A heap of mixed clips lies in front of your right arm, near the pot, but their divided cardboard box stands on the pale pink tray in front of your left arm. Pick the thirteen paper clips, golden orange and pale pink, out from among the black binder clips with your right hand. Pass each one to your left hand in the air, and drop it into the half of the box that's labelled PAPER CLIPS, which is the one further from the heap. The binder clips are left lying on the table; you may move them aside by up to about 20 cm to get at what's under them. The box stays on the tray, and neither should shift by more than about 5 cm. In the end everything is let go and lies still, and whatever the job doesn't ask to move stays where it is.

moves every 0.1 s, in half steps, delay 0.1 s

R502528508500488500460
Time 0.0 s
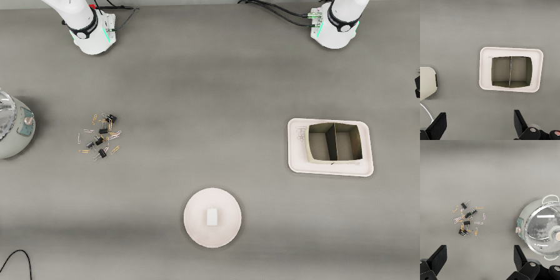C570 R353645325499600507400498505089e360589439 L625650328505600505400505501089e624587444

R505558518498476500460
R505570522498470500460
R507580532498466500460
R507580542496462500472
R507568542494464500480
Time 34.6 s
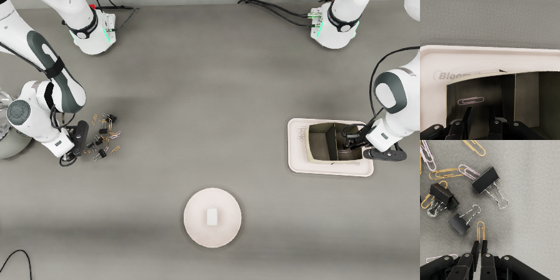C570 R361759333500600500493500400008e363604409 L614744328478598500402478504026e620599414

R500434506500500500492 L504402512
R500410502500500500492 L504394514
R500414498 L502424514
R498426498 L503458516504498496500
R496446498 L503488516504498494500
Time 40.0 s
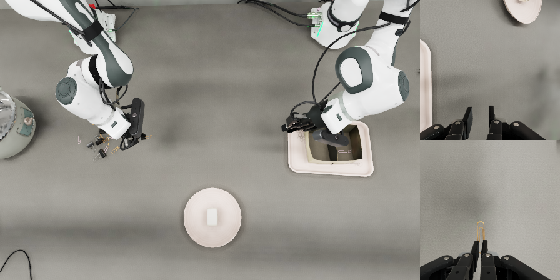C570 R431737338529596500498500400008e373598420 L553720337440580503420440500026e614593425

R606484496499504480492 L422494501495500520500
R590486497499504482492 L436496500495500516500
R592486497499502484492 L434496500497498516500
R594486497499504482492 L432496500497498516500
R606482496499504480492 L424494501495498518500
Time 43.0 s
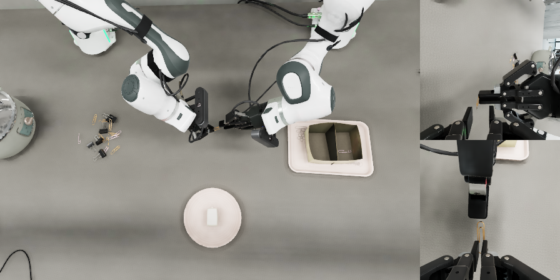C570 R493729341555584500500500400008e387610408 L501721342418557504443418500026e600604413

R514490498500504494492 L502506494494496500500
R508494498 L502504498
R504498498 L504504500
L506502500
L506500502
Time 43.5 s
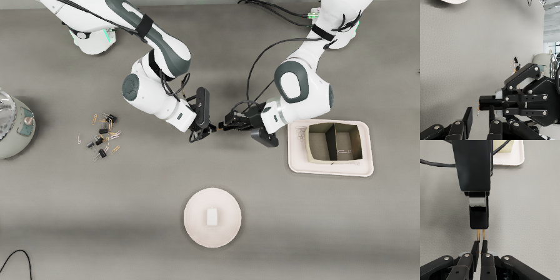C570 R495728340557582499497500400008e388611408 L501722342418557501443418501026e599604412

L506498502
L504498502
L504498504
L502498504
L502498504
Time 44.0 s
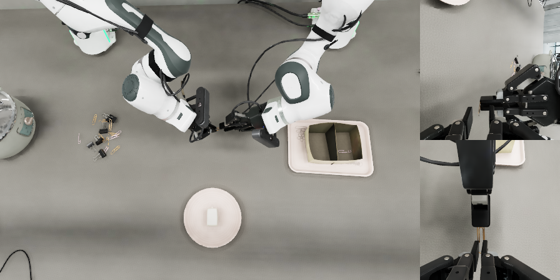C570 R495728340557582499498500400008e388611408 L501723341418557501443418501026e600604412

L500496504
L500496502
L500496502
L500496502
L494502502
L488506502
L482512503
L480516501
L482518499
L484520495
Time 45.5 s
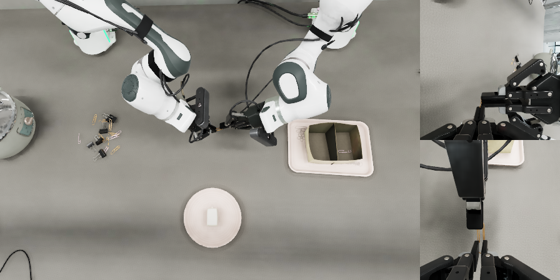C570 R494728340557582499498500400008e388611408 L500724343418557501443418501002e599605411

L486506490
L486506490
R500500504 L486506490
R502500506 L488506492
R504498508 L492506494
R508496510 L494504496
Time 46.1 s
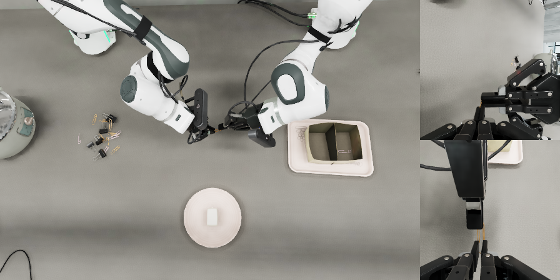C570 R493729339557582498498500400008e387611408 L499725342418557501443418501002e598606411

R510494510500498500515 L498502496
R512494510500498498515
R506498510500498498515 L506494496
R496502504500498500506 L516490497
R460512495500494506500 L552492494500498492499
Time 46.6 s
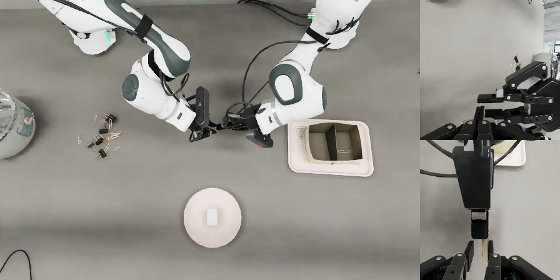C570 R495728341558582499499500400023e387611408 L497725342418557502443418501002e598606410

R430518490500488510500 L584492489500498488499
R404522489500484514500 L614492486499498482499
R410520491502486514500 L608490490499498482499
R398518491501486518500 L616484500501500482499
R392516490497484520500 L617482516503502482499
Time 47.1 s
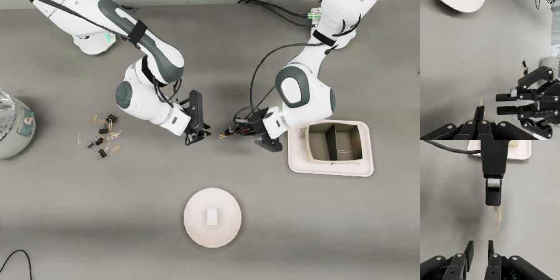C570 R488731340556583504505501400024e385611407 L505727337421561499439421501002e599605411

R380516490495480524500 L627484524503504480499
R398510493495484520500 L607482528503504484499
R394510494495484520500 L609482528503504484499
R388512492495484520500 L613484530505504482499
R376516492495480524500 L625486530505504480499
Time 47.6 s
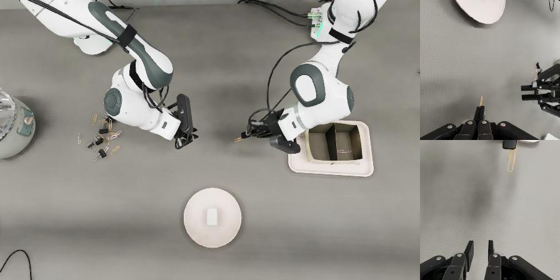C570 R476733338549587508515500401024e382609407 L520727334428569499431428502002e603602413

R394512492497486520500 L603484533506502486499
R392512492495486520500 L607484532506502486499
R388512492495484520500 L611484536505504484499
R376514492493480522500 L623486534505504482499
R394510496495486520500 L601484537506504486499
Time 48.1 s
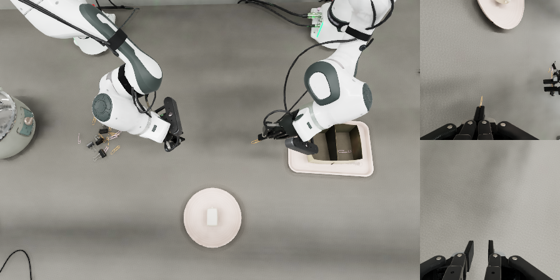C570 R463736337542590510525500403024e379607408 L534727332435576498424435502002e606599416

R390510494495486520500 L605484537508502486499
R386510496495484522500 L609484540508504486499
R374512494493480522500 L621486538507504484499
R392508496495486520500 L599484541508504488499
R390508496495486520500 L601484543508502488499
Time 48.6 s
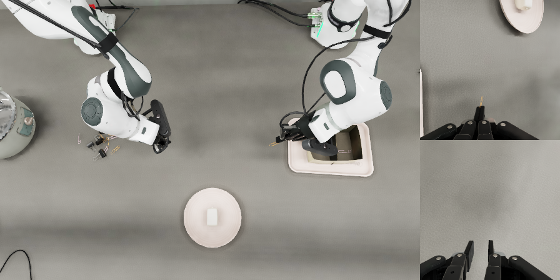C570 R450738335534593512534499406024e376606409 L550727330443582498418443503002e609597418

R386508496493484520500 L605486543508502486499
R376510494493480522500 L617486542509502482499
R392506498495486518500 L598486545510502486499
R390506498493486518500 L600484545510502486499
R384506498493484520500 L604486545508502486499
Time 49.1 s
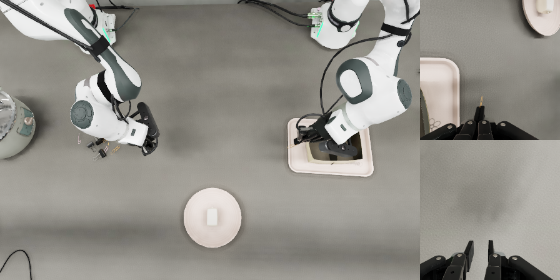C570 R437741333526596511543499410024e374605409 L564728328451587498413451503002e612596420

R374510496491480522500 L616488544507502484499
R394506498493486518500 L596488547508502488499
R392506498493486518500 L598486547510502488499
R386506498491484520500 L602488549510502486499
R376506496489480520500 L614488546509502482499
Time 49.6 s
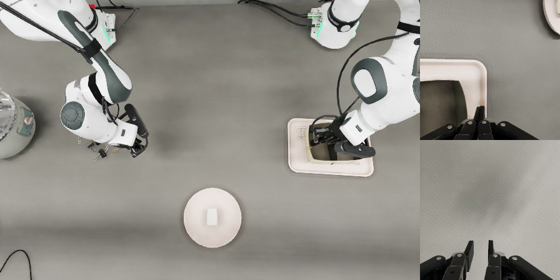C570 R425743332519598510552499414024e372604410 L578728326458591497409459504002e615595421

R396504497491486518500 L592488549510502488499
R394504498491486516500 L594486549510500488499
R390506496489484518500 L600488549510500486499
R384508494489482518500 L608488548509500484499
R398506497489486516500 L592488549510500488499
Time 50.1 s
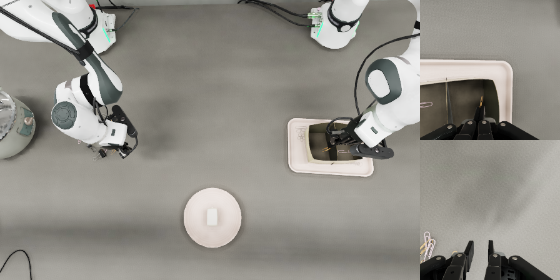C570 R411745331511599507560499420024e370603411 L593728324467595497405468504002e617595421

R406506499490488514500 L582488549508500490499
R416506501490490514500 L572488552508502490499
R420506503492490512500 L566488552510502490499
R424506503492492512500 L562488552510500492499
R430504502492492510500 L556488550510500492499
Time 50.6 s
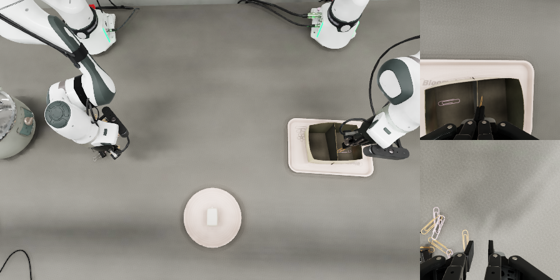C570 R402748329506600504565499424024e368603410 L604728324474597497403474505002e619595421

R436502502492494510500 L552486550508500494499
R440500502494494510500 L548486550508500494499
R442500504494494510500 L546486549508500496499
R442500502494494510500 L546486549508498496499
R442502502494494510500 L544488549508498496499
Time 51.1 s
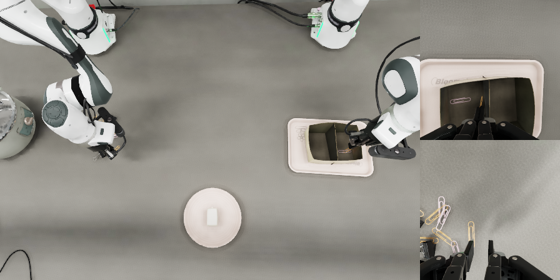C570 R397750329504600502568499427024e367603410 L609728323477597497403477505002e620594421

R446500504496496510500 L540488549508500496499
R452498504496498508500 L532488549508500496499
R456496503496498508500 L528488549508500498499
R458496503496498508500 L526486549508500498499
R458496503496498508500 L526486549508500498499
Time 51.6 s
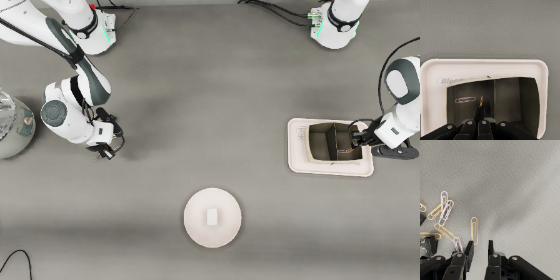C570 R395750329503600502569499427024e367603410 L611729323478598497402478505002e620594422

R458496503496498506500 L526486549508500498499
R464496505498500506500 L522486545508498500499
R476494505 L513486536
R490492504 L505490522
R500494502 L498494510
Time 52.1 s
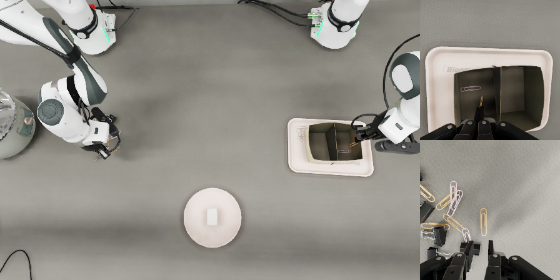C570 R390750329500600500570500428024e366603411 L614727329479598501402479503002e622593424

R504498502 L496500500
R504500502 L496504496
R504502500 L496506494
R504502500 L496506492
R504502500 L496506492
R504502500 L496506492
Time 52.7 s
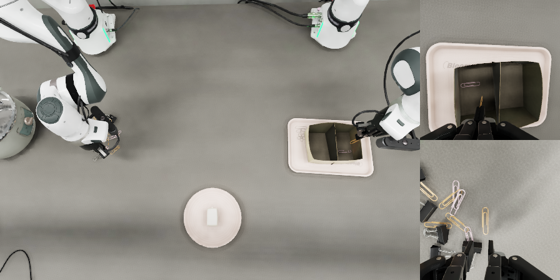C570 R390749329500600500570500428024e366602412 L615726330479598501402479503002e622592427

R504502500 L498506492
R504502500 L498506492
R504502500 L500506492
L500506492
L500504492
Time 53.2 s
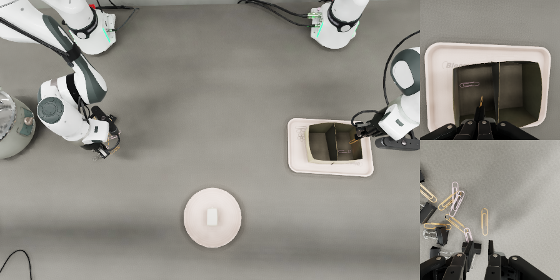C570 R390749330500600500569500428024e366602412 L614726331479598501402479503002e622592426

L500504492
L500502494
hold
R500502496
R500502496
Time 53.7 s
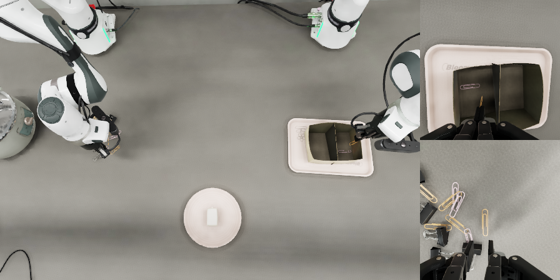C570 R390749330500600500569500428024e367602412 L614727329479598501402479503002e622593425

R500502496
R500502496
R510520506 L500518502
R523536515 L500536502
R522544513 L500554502
R518546509 L500566502498498500499
R508540502 L498568502
R502530498 L496562502
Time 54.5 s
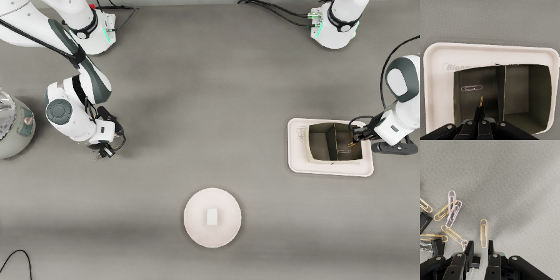C570 R393754332499600502569502428024e368604409 L615733329481598502402481502002e621594421

R498520494 L496544502
R498514492 L498534502496500504499
R498510492 L498526500496500504499
R496510490 L500522500494502504499
R496510492 L500518500494502504499
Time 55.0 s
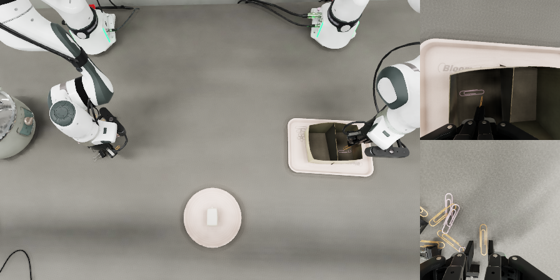C570 R393757333500600502570502428024e368606408 L614741330481598502402481500002e619597416

R496510492 L500518502496502504499
R496512492 L502520502496502504499
R496512490 L502518502496502504499
R496512490 L502518500496502504499
R496512490 L502516500496502504499
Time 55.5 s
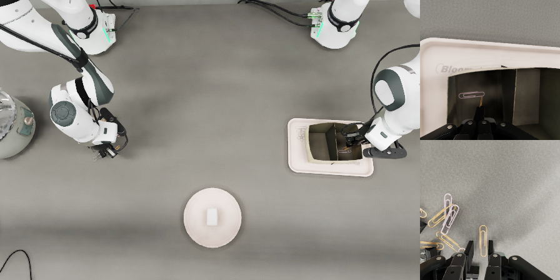C570 R394758333500600502570502428024e368606407 L614744330481598502402481500002e619598414

R496510490 L502510500496502504499
R496508492 L502506500496502504499
R496506492 L502504498494502504499
R494506492 L502502498494502504499
R496506494 L502504498496502504499
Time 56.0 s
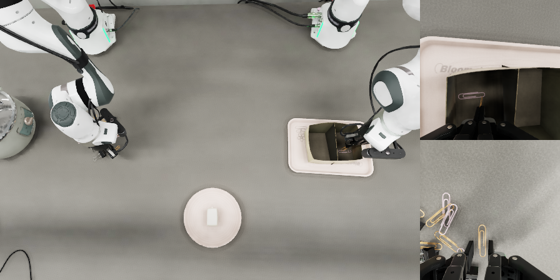C570 R394759332500600502569501428024e368606407 L614745330481598502402481500002e619599414

R498506498 L504504502
R500506500 L504504504
R500506502 L502502504
R500506502 L500500504
R500506504 L498500504
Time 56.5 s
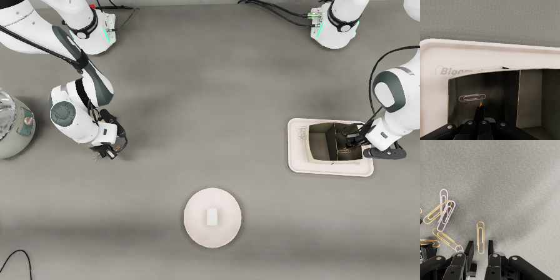C570 R393759331500600500569500428023e368607406 L614746329479598501402479501002e619599413

R500506504
R500506504
R500506504
R500506504
R500506504
R500506504
R500506504
R500506504500500500486 L500496500498500500525
R500506504500500500486 L500496500498500500525
R498506504500500500487 L500496502500500500524
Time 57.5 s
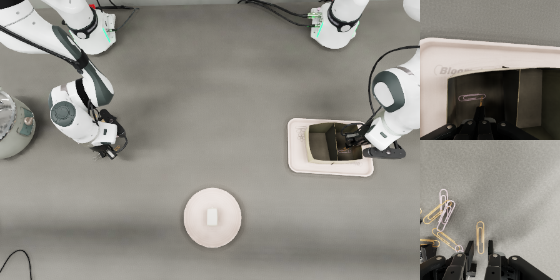C570 R393759331500600500569500428017e368607406 L614746330479598500402479501008e619599413

R496506508 L498496502500500500513
R494506508 L498496502
R496506508 L498496502
R496506508 L498496502
R496506508 L498496502
R496506508 L498496502
R496506508 L498496502
R496506508
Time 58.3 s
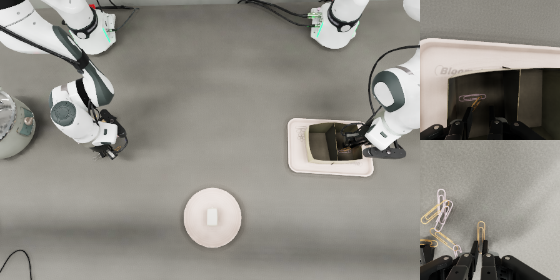C570 R394759331500600499570499428010e368607406 L614746330479598500402479501027e620599413

R496500508502500500491 L498484502
R496492508502500500491 L498470502
R496476508502500500491 L500442502
R494458508502500500492 L500418504
R494434508502500500492 L504402508
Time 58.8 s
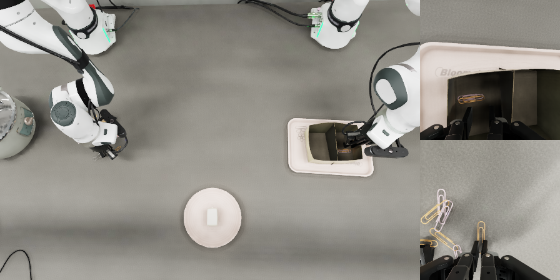C570 R394759331500600499570499428008e368606407 L614742329478598499402478502027e620597416

R494410508502500500492 L508394510
R496416510 L508424512
R498432512 L510456512506498496500
R501454516 L510488512506498496500
R501470520 L510506510506498496500
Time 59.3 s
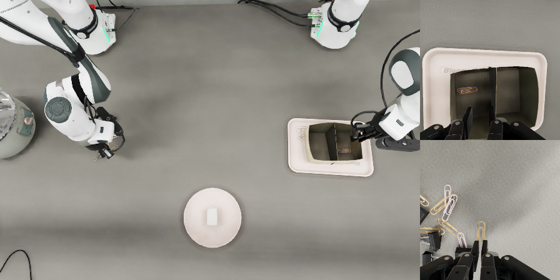C570 R393751329498600498570500428008e368603411 L613726329477597498403477503027e622592426

R501476522 L510510508506498494500
R501476520 L510508504506498494500
R501476518 L510506500506498496500
R500478512 L506504498
R502484508 L506502494
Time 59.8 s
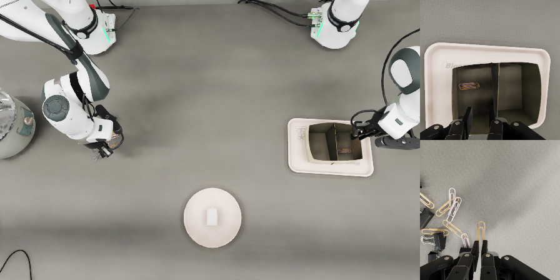C570 R393749331499600500569500428008e367602412 L614727331479598500402479501027e622592427

R502494504 L504502492
L502502490
R502506498 L500504492
R502506496 L500506494
R502506496 L500506496
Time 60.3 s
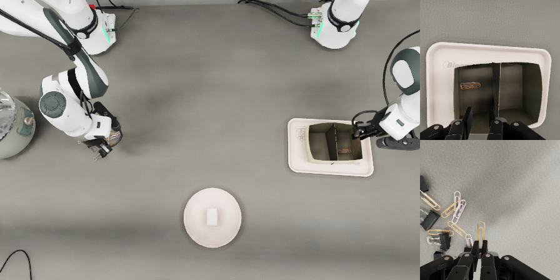C570 R393747332500600500569500428008e367600415 L614726330479598500402479501027e622592427

R502506496 L500504498
R502506496
R502506496
R502504496
R502504496
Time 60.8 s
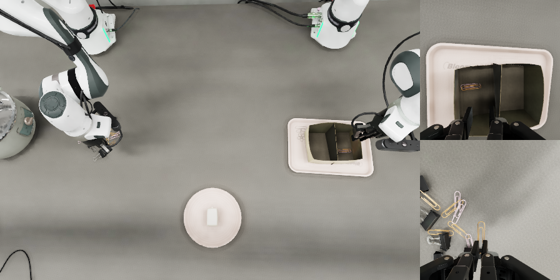C570 R393747332500600500570500428008e367600415 L614727330479598501402479501027e622593425

R502504496
R502504494
R502504494
R502502494
R502500492
R500500494
R500500496
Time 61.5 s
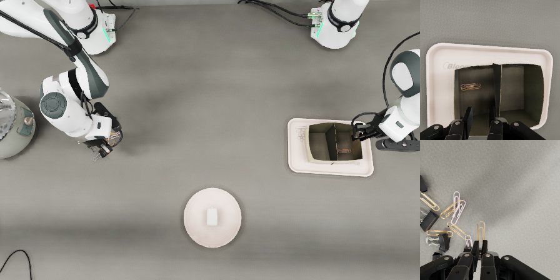C570 R393748332500600500570500428009e367601414 L614727330479598501402479501027e622593425

hold
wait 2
R526494501504506498492 L468494505498500506500
R552488504506512494492 L438492508498500512500
R576484507510516492492 L410488511499500518500
R564486510508514494492 L424488511499500516500
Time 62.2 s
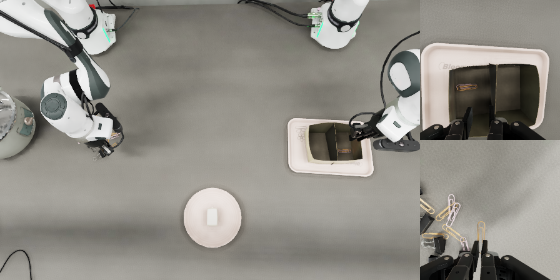C570 R396747331503600501568499427008e367601414 L611727330477597501403477501027e621593425

R568486512510518494492 L422488513499500518500
R570484514510520492492 L420486515499500520500
R581482515512522492492 L409484517499500524500
R560486512510518494492 L430486514497502518500
R564486512510520494492 L426486514497502518500
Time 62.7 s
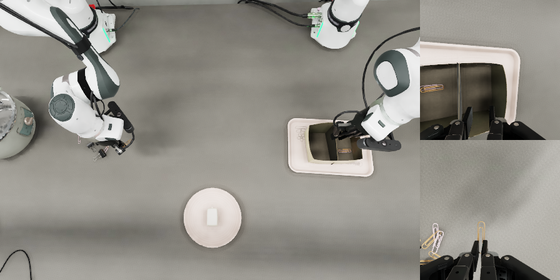C570 R410744333509599504561498421008e369601413 L595726331468595502405468500027e619593426

R568486512512522494492 L423486517497502520500
R580484513512522492492 L411484517497502524500
R562486510510518494492 L433488516497502518500
R566486512510518494492 L431488516497500518500
R570484512512520492492 L427488516497500520500
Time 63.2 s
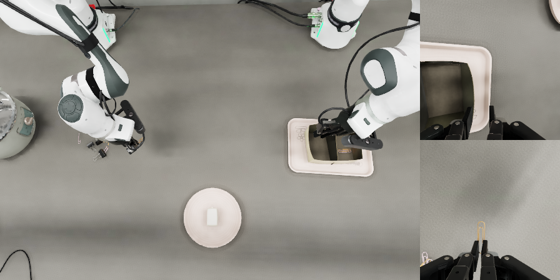C570 R422741334516598507553498416008e371602413 L581724333458591502409458501027e618592426

R580482513512522490492 L413486517497500522500
R562486512510518494492 L434490514497502516500
R564486512510518494492 L432492514497502518500
R570484514510520492492 L426492512497500520500
R582482513512522490492 L414492511497500522500
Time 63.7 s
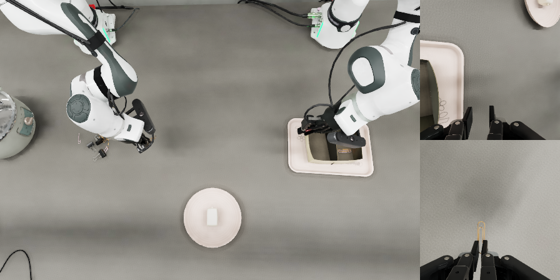C570 R434739335523597509545498411009e373603412 L566722335449586502414448501027e616592427

R564484512510518492492 L436496508499500516500
R566484510508518492492 L432498508499500516500
R570484510508520492492 L426500504499500518500
R582482509508524490492 L414500503497500522500
R566486508506518492492 L432504498497500516500
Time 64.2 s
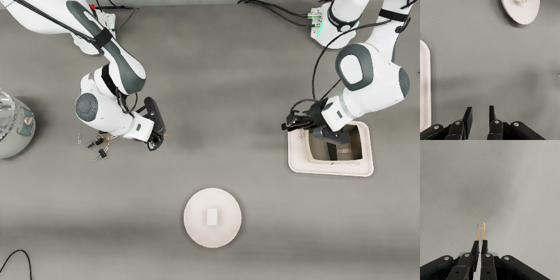C570 R447736336531595511536499407009e375604411 L552719338440580502420440500027e614593427

R568486508506518492492 L430506496499500516500
R572486508506520490492 L424508493499498518500
R584482507508524488492 L412506493497498522500
R566486506506520490492 L432510492497500516500
R568486506506520490492 L428512494499500516500
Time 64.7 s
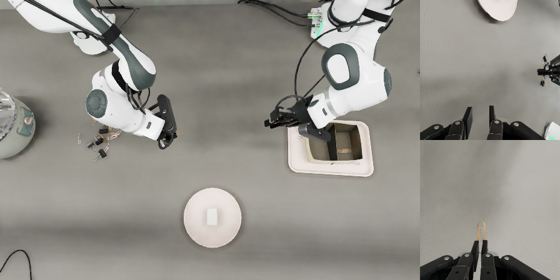C570 R460733337539592509527499404009e377605410 L538716340431573502427431501027e611593426

R574484506506520490492 L424510493499498518500
R584482507506522488492 L410506493499498520500
R568486508506518490492 L432510492499498516500
R572486508504518490492 L428514492499498516500
R574486508504520488492 L424516491497498516500
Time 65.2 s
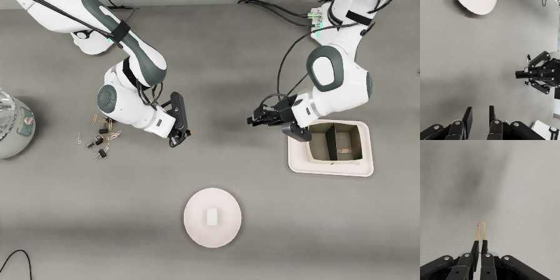C570 R472731338546589507517499402009e380607409 L524715342424565503435424500027e608595423

R580484507506522488492 L418518491497498516500
R568486508506518490492 L432520490496498514500
R562488506504516492492 L442530488498496508500
R556490504504516492492 L453536484498496506500
R552490504504514492492 L459538481496496504500
